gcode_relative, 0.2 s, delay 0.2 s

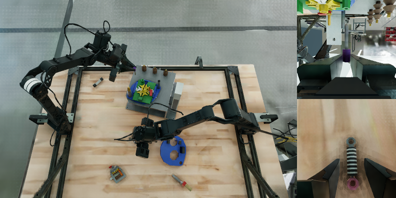R -54 85 17, 7 60 -80, 99 -15 -3, 32. L 235 98 221, -24 -93 -27, 97 -24 -1, 12. Camera -310 19 1023, 43 1 -90, 0 -100 -1

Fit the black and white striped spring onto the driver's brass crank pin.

T1 G91 G1 X0.0 Y0.7 Z-1.3 A0.0 B0.0 C0.0 S30.7
T2 G91 G1 X0.0 Y0.0 Z0.0 A0.0 B0.0 C0.0 S0.0
